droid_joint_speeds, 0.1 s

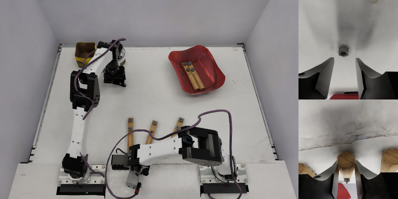R joints 86 120 74 -49 16 -71, 96 30 18, 25 -8 -96, 29 96 -1, 27. L joints -14 144 128 -73 0 -102, 472 155 37, -1 1 -100, 100 3 -1, 43. Camera -164 18 978, 49 0 -87, -1 -100 0

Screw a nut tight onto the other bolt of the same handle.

[0.00, 0.00, 0.00, 0.00, 0.00, 0.00, 1.00, -0.01, 0.00, -0.03, 0.03, 0.00, -0.01, 0.53]
